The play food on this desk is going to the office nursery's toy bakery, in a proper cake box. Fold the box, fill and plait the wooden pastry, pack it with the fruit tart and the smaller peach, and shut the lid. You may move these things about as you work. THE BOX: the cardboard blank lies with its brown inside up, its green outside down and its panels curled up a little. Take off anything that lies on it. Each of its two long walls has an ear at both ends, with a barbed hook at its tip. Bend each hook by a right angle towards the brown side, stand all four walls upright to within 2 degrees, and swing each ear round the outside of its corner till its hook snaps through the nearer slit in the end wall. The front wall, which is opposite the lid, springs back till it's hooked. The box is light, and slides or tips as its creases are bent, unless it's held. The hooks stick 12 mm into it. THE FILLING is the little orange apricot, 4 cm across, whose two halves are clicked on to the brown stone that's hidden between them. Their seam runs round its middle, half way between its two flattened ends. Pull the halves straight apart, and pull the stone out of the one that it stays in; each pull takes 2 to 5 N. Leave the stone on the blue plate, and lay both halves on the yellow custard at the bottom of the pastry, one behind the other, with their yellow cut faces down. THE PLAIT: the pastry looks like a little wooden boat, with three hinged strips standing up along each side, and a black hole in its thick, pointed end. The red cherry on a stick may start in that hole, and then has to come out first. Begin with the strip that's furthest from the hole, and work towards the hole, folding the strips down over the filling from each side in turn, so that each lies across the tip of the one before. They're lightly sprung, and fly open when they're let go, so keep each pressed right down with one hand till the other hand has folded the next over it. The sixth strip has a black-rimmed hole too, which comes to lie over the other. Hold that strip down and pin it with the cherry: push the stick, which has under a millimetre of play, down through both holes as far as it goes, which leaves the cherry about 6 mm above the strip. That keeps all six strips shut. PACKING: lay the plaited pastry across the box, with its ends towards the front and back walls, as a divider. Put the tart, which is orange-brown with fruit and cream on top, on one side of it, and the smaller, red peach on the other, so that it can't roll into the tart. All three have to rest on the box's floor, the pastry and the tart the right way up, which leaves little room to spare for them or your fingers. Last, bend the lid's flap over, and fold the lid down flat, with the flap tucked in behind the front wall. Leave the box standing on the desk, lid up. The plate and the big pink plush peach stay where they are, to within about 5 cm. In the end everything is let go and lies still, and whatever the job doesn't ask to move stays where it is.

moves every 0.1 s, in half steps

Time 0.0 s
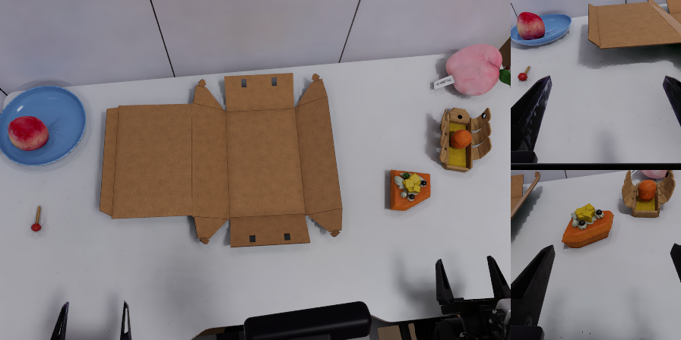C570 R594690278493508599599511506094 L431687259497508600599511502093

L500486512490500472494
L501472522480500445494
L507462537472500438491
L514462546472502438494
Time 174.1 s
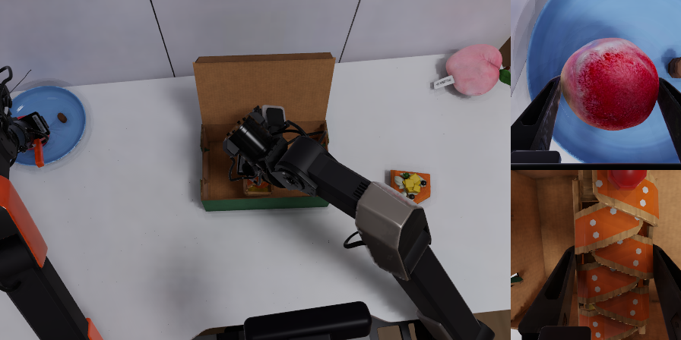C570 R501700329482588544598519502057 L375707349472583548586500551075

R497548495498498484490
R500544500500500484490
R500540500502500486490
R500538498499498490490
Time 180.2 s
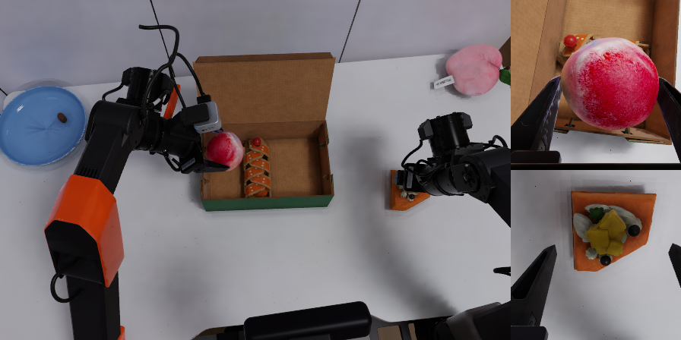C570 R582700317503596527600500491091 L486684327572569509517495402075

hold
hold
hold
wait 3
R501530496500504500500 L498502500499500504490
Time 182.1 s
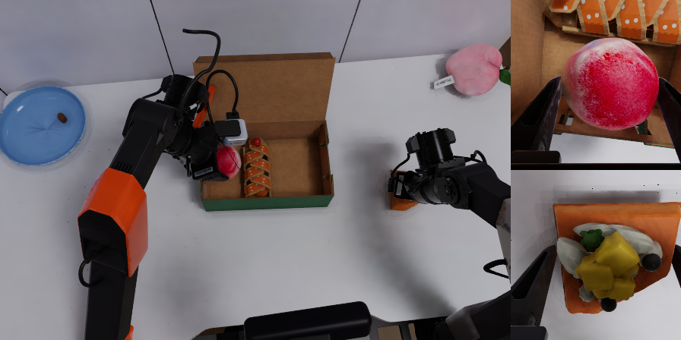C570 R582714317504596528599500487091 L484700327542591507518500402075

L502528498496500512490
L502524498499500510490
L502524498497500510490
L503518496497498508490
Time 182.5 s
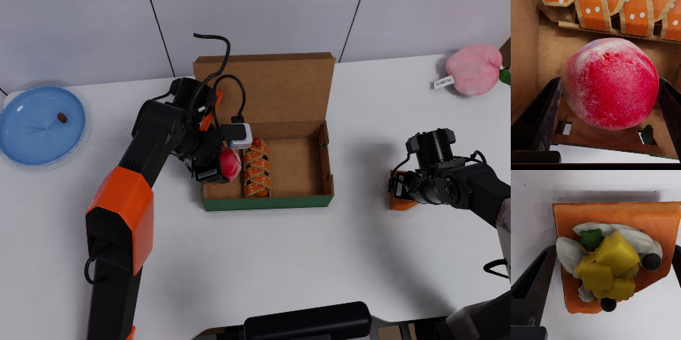C570 R582714317504596528599500487091 L484704328536593507518500402075

L502518498497498506490
L502518498499500506490
L500518498499500508490
L503514496497500506490
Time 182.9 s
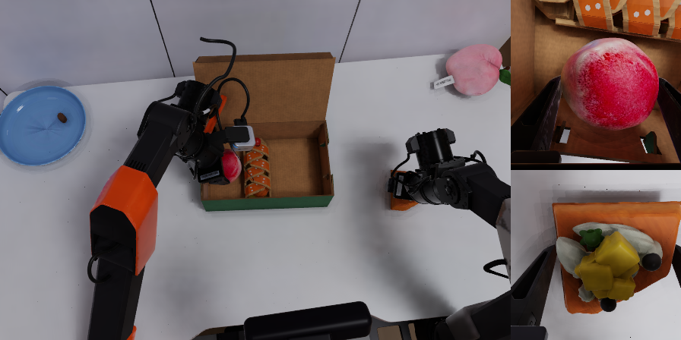C570 R582714317504596528599500487091 L484706328533594507518501402075

R500500500500500500493 L503510496
R500500500500500500493 L500508498
R500500500500500500486
R498500500500500500486
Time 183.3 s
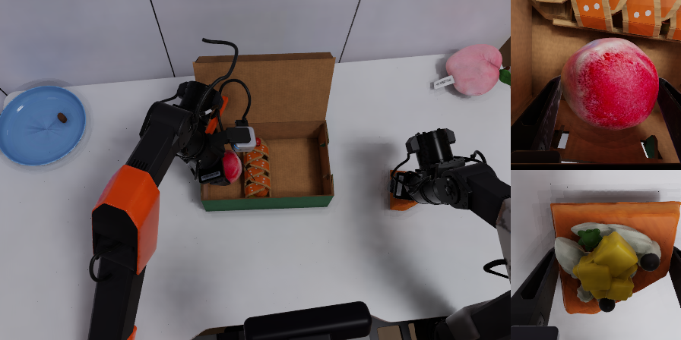C570 R582714317504596528599500487079 L484707327533594506518500402075

R498500500500500500486
R498500500500500500486
R500500500500500500486
R500500500500500502493
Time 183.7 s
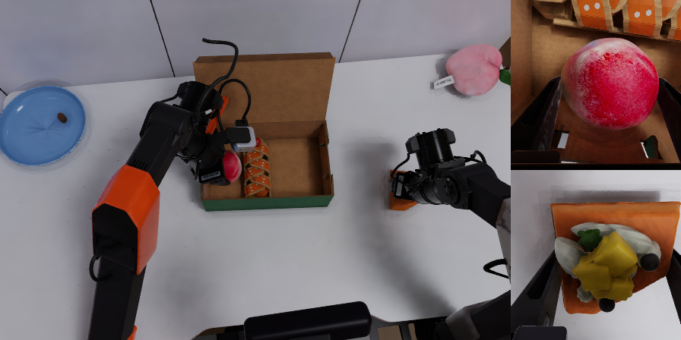C570 R582714317504596528599500487075 L484707327532594506518500402075

R500500500500500502493
R500500500500500500493
hold
hold
hold
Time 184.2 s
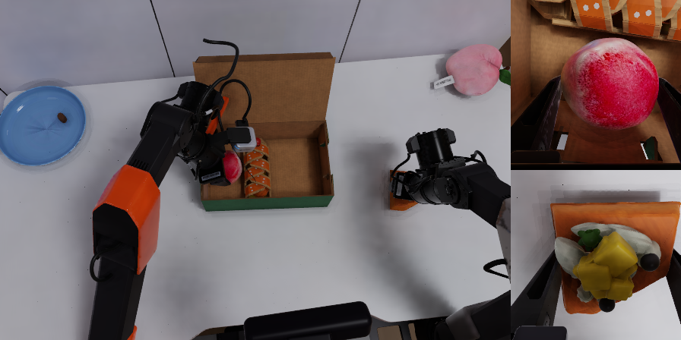C570 R582715317504596528599500487075 L484707327532594506518500402075

L500500500500500500514
L500500500500500500513
L500500500500500500510
hold
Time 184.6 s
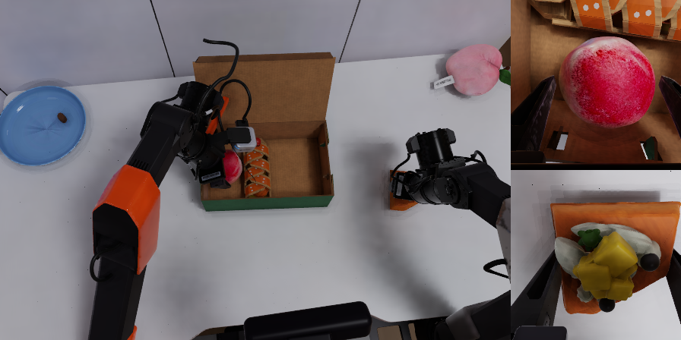C570 R582715317504596528599500487075 L484707327532594506518500402087

hold
hold
R500470500 L502478498502500488500
R500440500 L504456499503500476500
R468414512501478506490 L502426502505500462500
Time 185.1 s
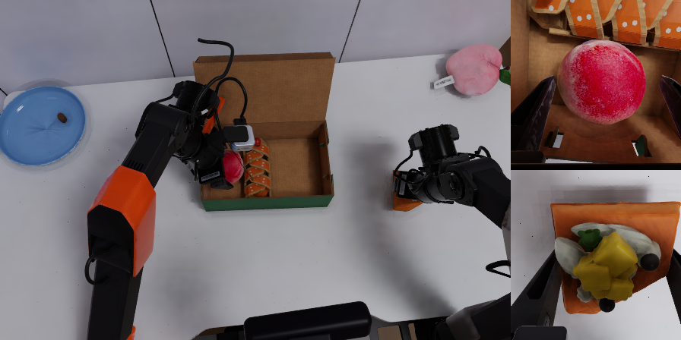C570 R582709316503597525599499489075 L486703326542590505518497402087

R437402519503454510490 L497406506508498455500
R420408521504444513490 L493402507509498453500
R416420521504442515490 L494402503509498453500
R417434519504442515490 L478406527517490450493
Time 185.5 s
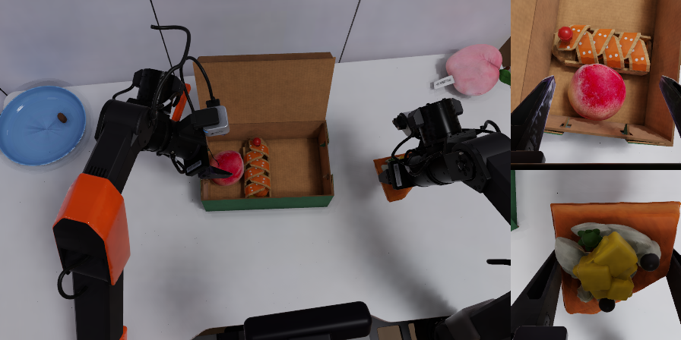C570 R568692319485596524596508527075 L487685327570571509517496402086

R416444521504442513490 L461408547523480449493
R417454519506442513490 L447414559525478449486
R415462518506442513490 L445416559527484449486
R417474517508444513490 L445424563531494452486
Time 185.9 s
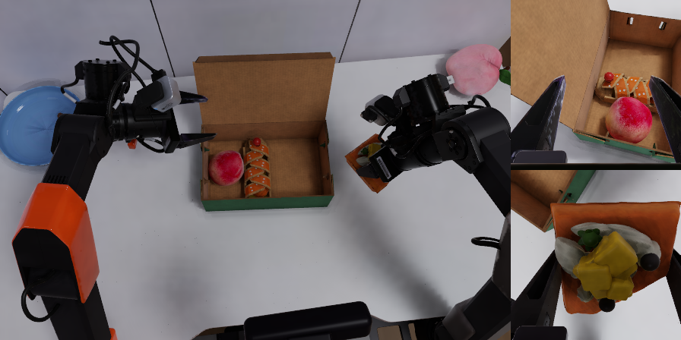C570 R552683322468593519576513564075 L479667339589537527527504404068

R417482517510444516490 L442432567533500452486
R417492515510444516490 L437442574536510459486
R417498517510444516490 L435452576537518465486
R417510517512444516490 L442474571531516480486
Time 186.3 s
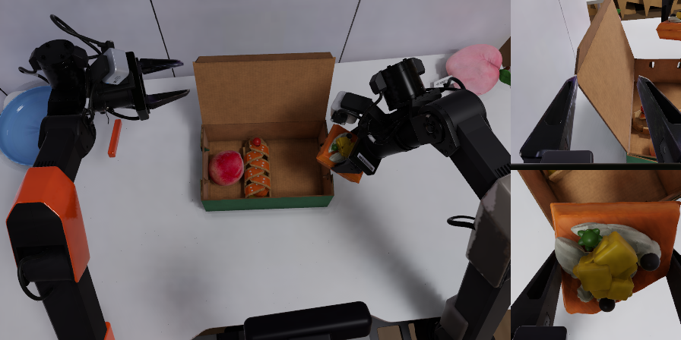C570 R537680324451587511543513589075 L469655351597506525523515404047

R417518517512446518490 L454482556530518488486
R417528515514448518490 L469492536523512495490
R415534516515448520490 L483502518516506500495
R432538511512458516490 L491508507510500501500
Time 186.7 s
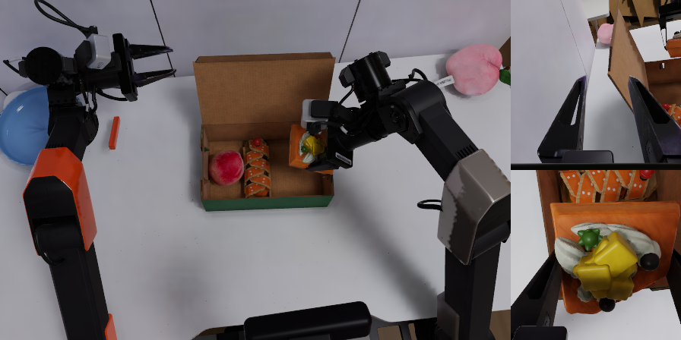C570 R522683327438579500507505600075 L465654357598500518518524405035

R448538509509468511490
R471524506503484506490 L499492496
R485510504 L498494498
R494500501 L498496498
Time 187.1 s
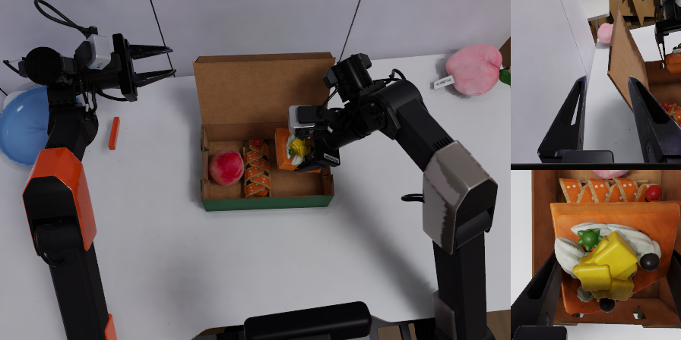C570 R517688328436577495496503600075 L465653357598500518518524405035

R496496499 L498496498
R496494499
R496494499
R498496500
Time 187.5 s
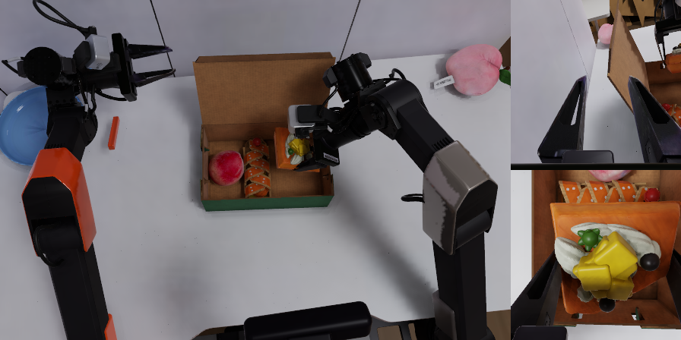C570 R517688328436576495496503600075 L465653357598500519518525405035

hold
hold
R500506498501502496490
R502512498501502492490
R503516496502502486490
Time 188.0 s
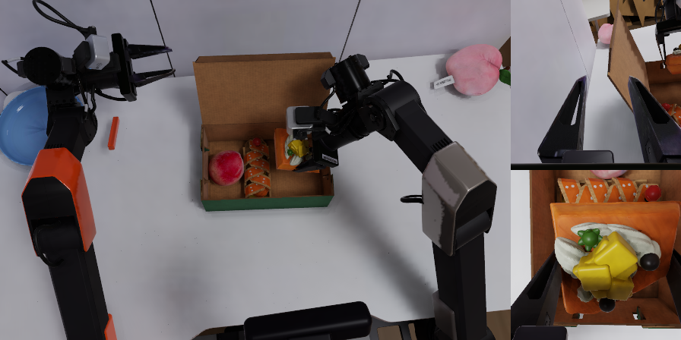C570 R517689328438579497497502600075 L464653357598500519518525405035

R502518498501500482490
R500526498501500480490
R498538502501500480490
R500562498499498476490
